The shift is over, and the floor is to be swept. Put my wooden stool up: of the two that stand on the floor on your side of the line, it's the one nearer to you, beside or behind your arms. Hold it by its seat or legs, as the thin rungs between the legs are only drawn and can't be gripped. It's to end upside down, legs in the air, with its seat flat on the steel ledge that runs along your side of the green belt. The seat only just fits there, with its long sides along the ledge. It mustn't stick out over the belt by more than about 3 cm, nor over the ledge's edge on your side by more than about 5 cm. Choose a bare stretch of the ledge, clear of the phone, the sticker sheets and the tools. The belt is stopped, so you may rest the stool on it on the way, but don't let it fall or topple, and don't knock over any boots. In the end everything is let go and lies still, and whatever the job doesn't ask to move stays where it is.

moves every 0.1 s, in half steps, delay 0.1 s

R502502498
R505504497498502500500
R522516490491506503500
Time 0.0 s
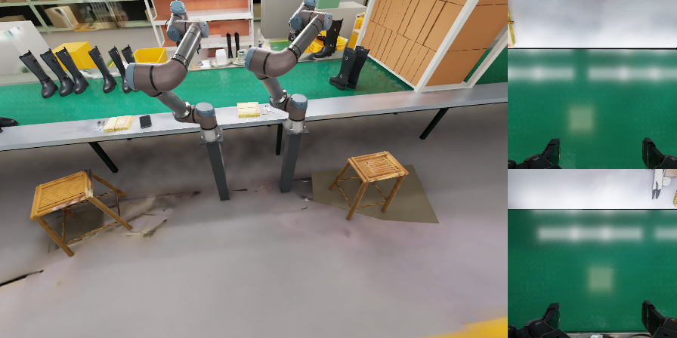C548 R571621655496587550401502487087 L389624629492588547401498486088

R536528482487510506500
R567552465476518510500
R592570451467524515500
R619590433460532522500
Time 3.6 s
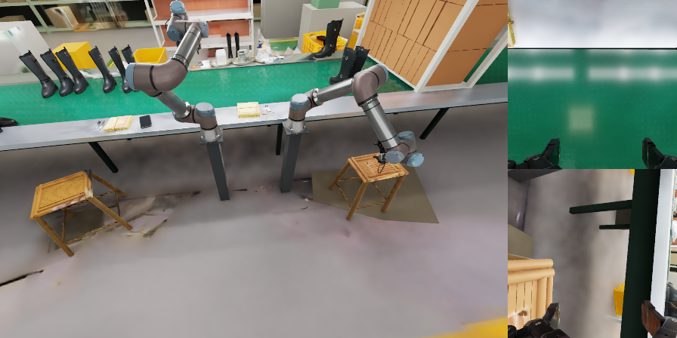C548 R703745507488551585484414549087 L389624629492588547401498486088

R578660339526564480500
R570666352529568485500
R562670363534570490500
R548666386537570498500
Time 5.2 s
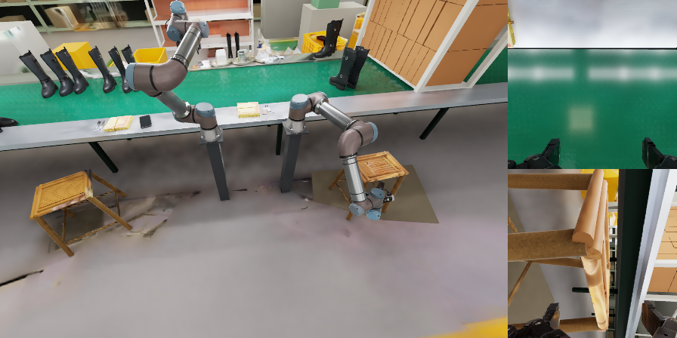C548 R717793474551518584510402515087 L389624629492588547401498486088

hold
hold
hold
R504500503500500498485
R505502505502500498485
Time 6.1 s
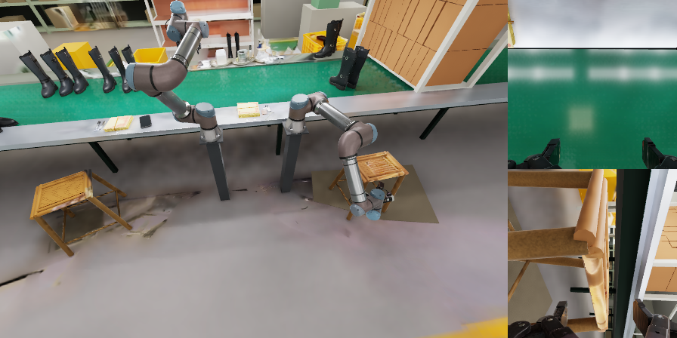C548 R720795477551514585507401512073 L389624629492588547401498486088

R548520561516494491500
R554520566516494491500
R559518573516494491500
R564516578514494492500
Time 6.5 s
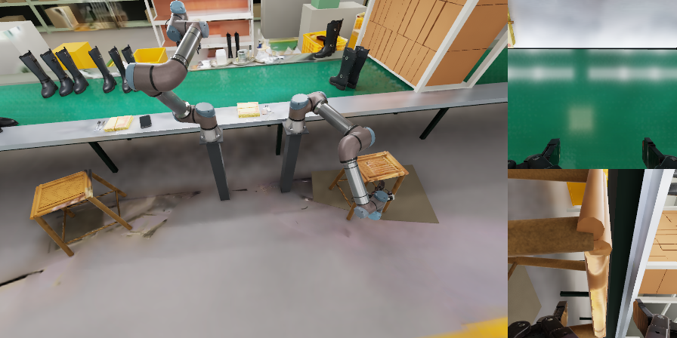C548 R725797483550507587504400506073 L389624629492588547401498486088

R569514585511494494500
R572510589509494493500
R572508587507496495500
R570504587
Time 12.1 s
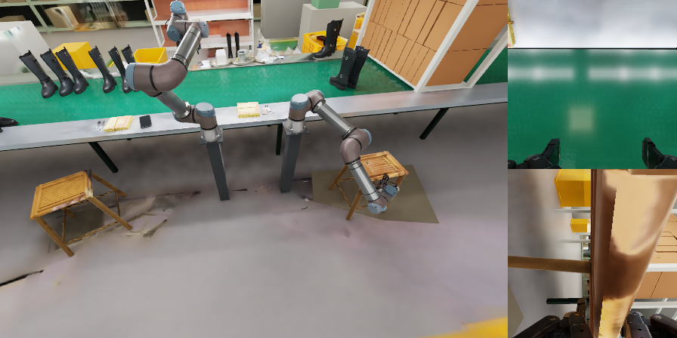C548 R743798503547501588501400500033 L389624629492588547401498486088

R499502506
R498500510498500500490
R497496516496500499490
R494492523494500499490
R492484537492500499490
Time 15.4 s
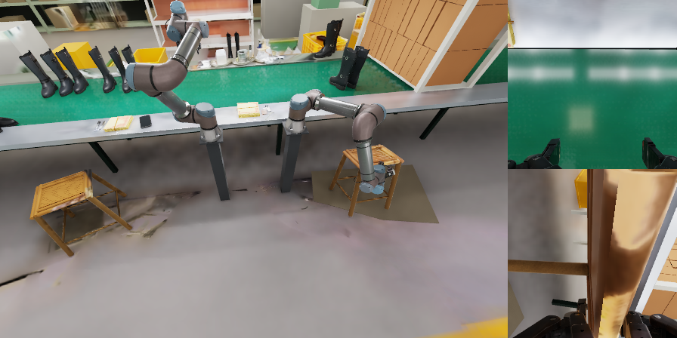C548 R736785527547515587496402519032 L389624629492588547401498486088

R480434572475496492490
R479418561471494491490
R478406555467492490490
R480390545465494492490
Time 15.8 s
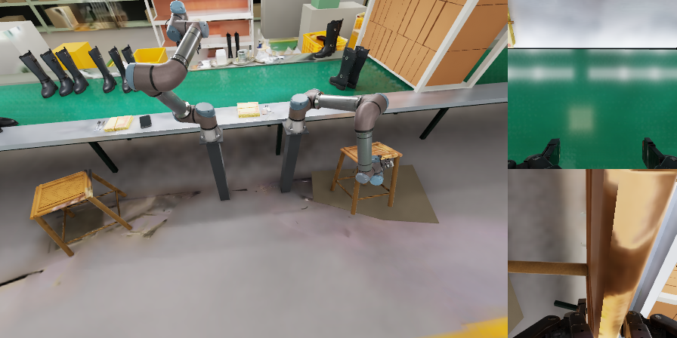C548 R733778534546522586493404528033 L389624629492588547401498486088

R481378539465496492490
R484364536465498494490
R484354532465500494490
R485344530464500496490
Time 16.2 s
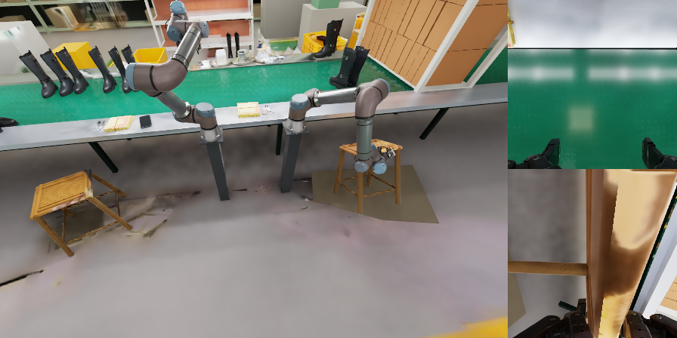C548 R731762539545535582489411544033 L389624629492588547401498486088

R485338528464502496490
R485342526466504496490
R486348524468504495490
R488370520474504496490
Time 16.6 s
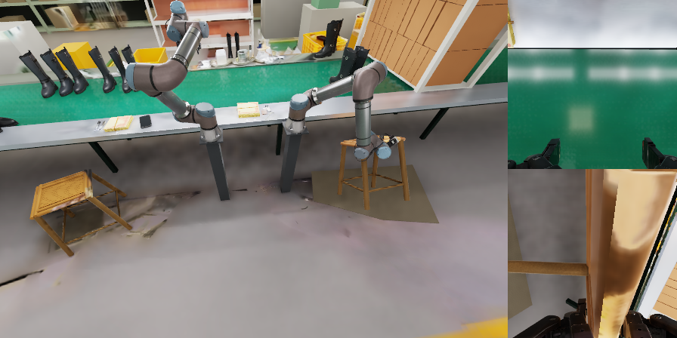C548 R729746542546545577489417555033 L389624629492588547401498486088

R491390519478504496490
R494420513486502498490
R496444510490502496490
R499464506494502497490
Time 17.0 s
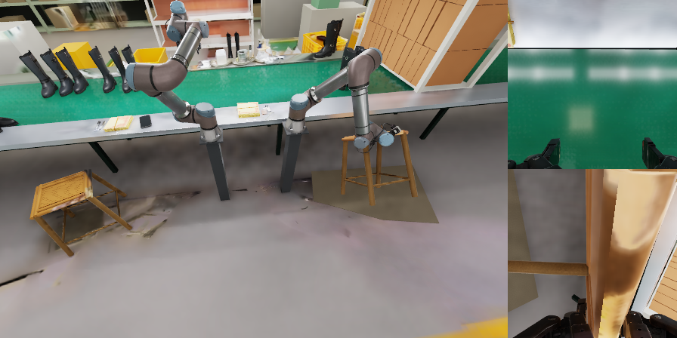C548 R728735544547551572489422562033 L389624629492588547401498486088

R501476504
R502484502
R502488502
R502490500
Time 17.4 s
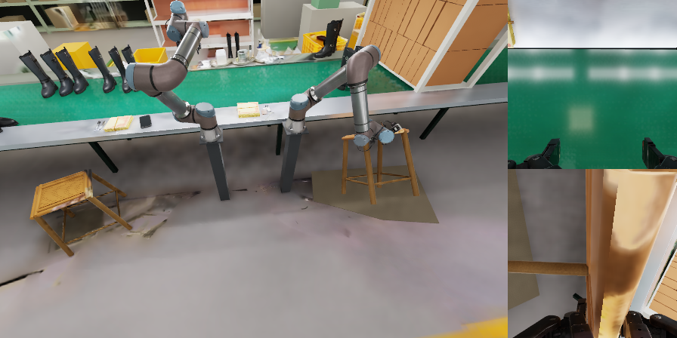C548 R727733544547551571489423563032 L389624629492588547401498486088

R502490500
R502492500
R502494500
R502496500
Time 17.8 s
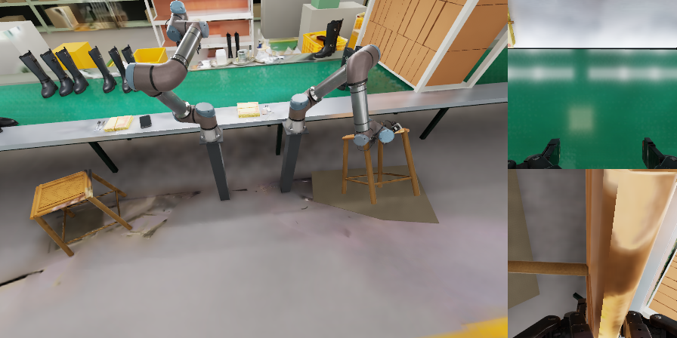C548 R728732544548551571489423563032 L389624629492588547401498486088

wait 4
R500500500
R500498502
R497484504498500502490
R497472508494500501490
R491442515490500500490
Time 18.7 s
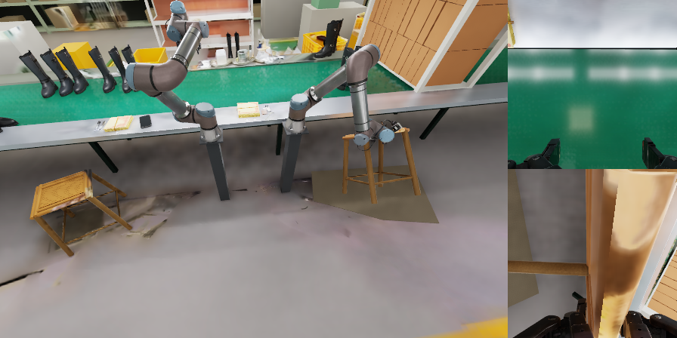C548 R728730545548551571488423563033 L389624629492588547401498486088

R486420522486502500490
R480386531478504498490
R475362538474506498490
R468338547468508497490
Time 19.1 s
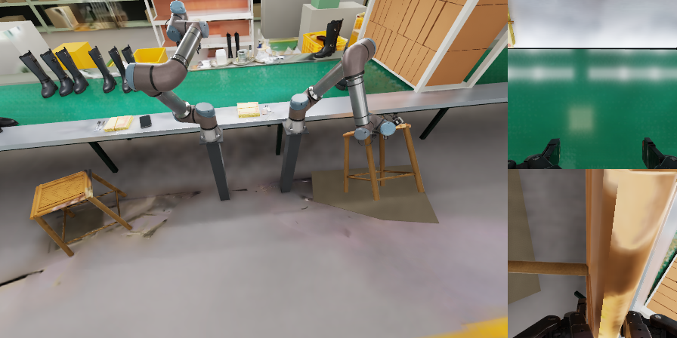C548 R726720548549556567489428568033 L389624629492588547401498486088

R462322554466510496490
R457314564465512494490
R454310569463514494490
R446312580461514491490
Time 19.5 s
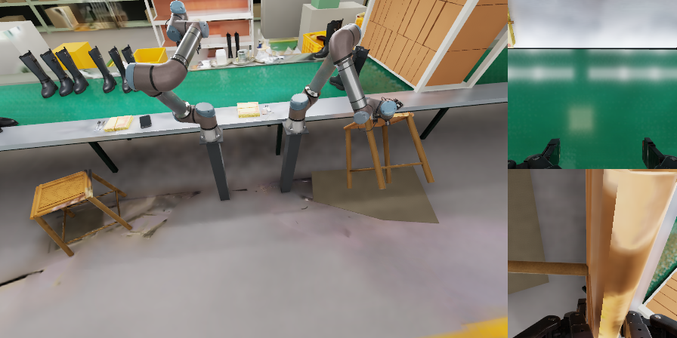C548 R722698554552564557491438578032 L389624629492588547401498486088

R440314587461514491490
R432322602461512491490
R424328613463510492490
R413340629465508492490
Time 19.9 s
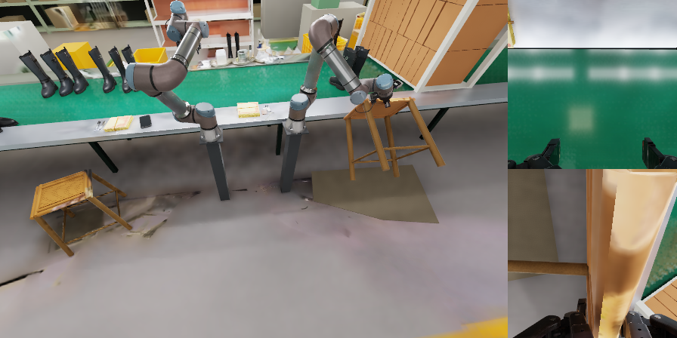C548 R715676566557570543493452587032 L389624629492588547401498486088

R403348640466504494490
R393360650468500495490
R386368655470498495490
R377376660474494496490
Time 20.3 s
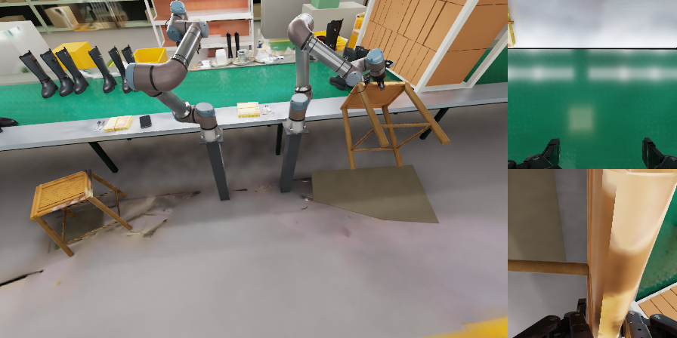C548 R701656586559574532493466594032 L389624629492588547401498486088

R371380661477490494490
R363386661479488494490
R357392660481484495490
R500500500500500500490
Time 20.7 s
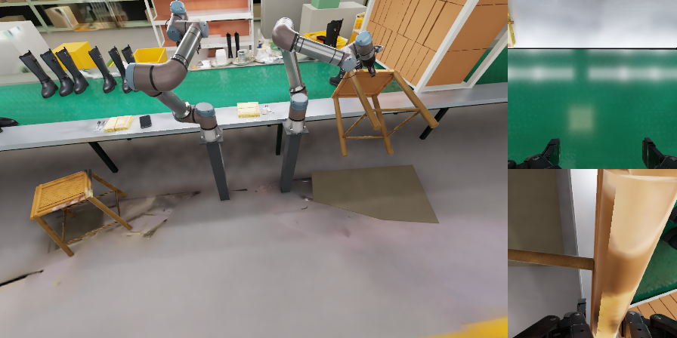C548 R693649597559575530490470595033 L389624629492588547401498486088

R500500500
R526514466
R526514466
R520508475
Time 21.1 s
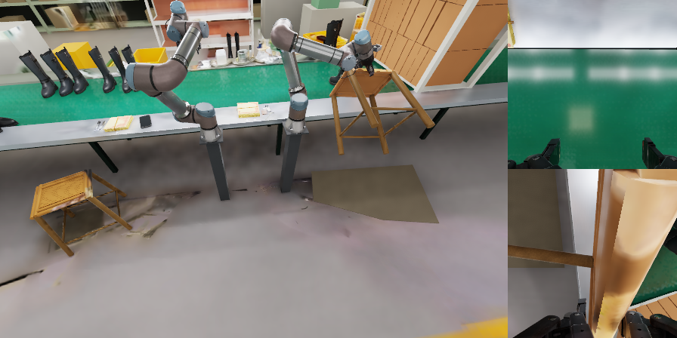C548 R692649599558576530490470595033 L389624629492588547401498486088

R513504484
R508502489
R505500493
R505500495
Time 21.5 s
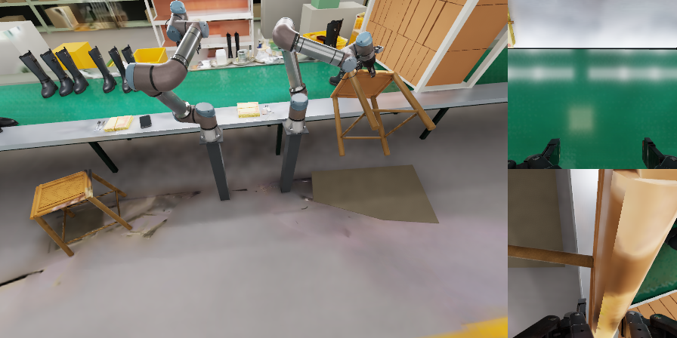C548 R693649597558575530490470595033 L389624629492588547401498486088

R503500496
hold
hold
hold
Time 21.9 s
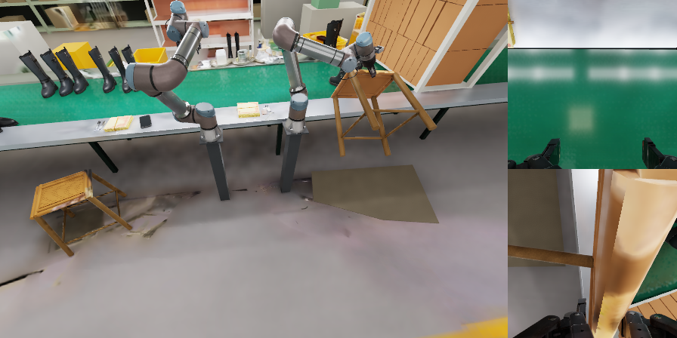C548 R694649597559575530490470595033 L389624629492588547401498486088

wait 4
R498500502
R497498504
R490494512
R482490521498498500490
R480488523
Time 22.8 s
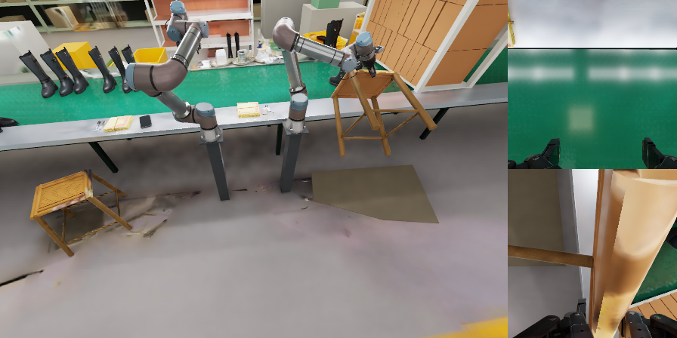C548 R693649597559575530490470595033 L389624629492588547401498486088

R475488528496496499490
R473486530
R470484531
R470484533496496499490
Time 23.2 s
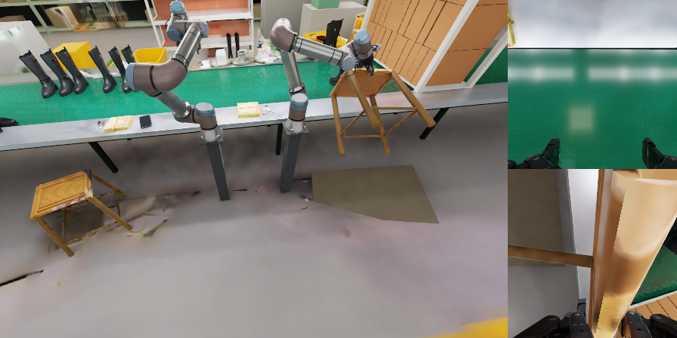C548 R689647601559575530488472595033 L389624629492588547401498486088

R468484533
R473484530
R471484529496496499490
R471482529
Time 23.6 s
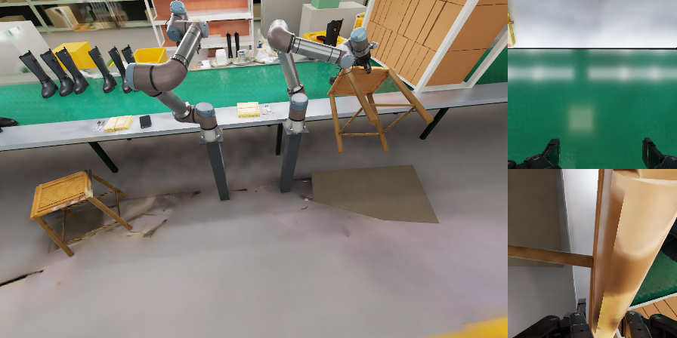C548 R686646605558576529487473595033 L389624629492588547401498486088

R470482531496494499490
R470480531496494499490
R468480531496494497490
R468480531
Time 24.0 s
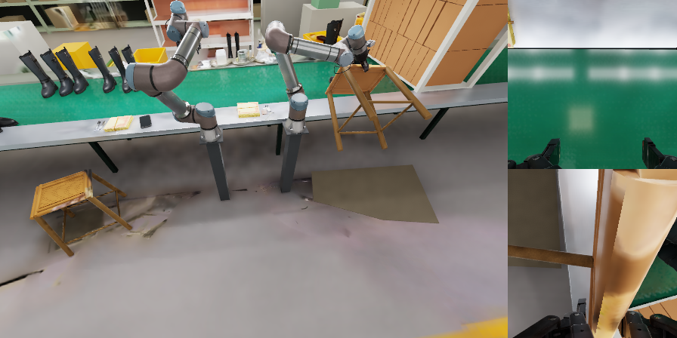C548 R682644609558576530485474595033 L389624629492588547401498486088

R468480531498496498490
R471482529
R469482529498496500490
R468482531498496500490
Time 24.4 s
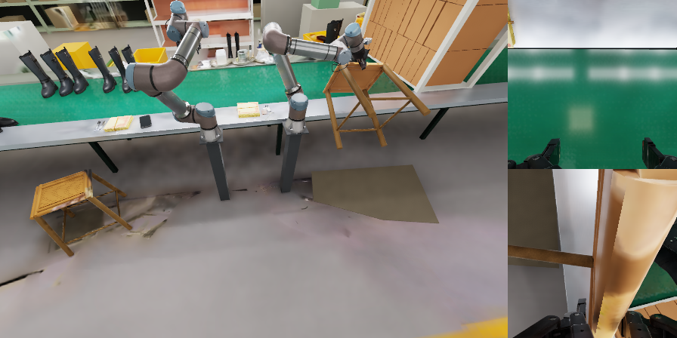C548 R678642613558576530483475595033 L389624629492588547401498486088

R468480531496494499490
R468480531496494499490
R466480531496494497490
R466480531498494498490
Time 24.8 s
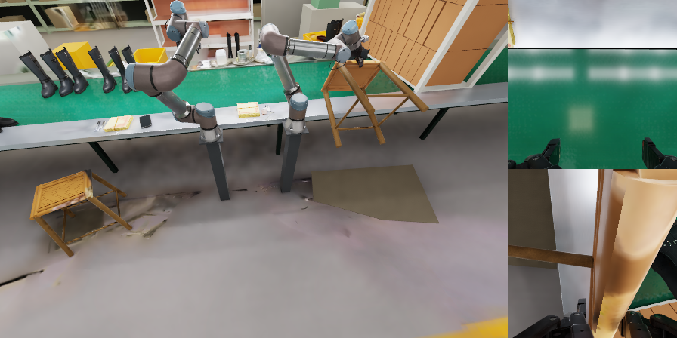C548 R675640616557576530481477595033 L389624629492588547401498486088

R466480531
R466480531498494500490
R474484524
R474484524
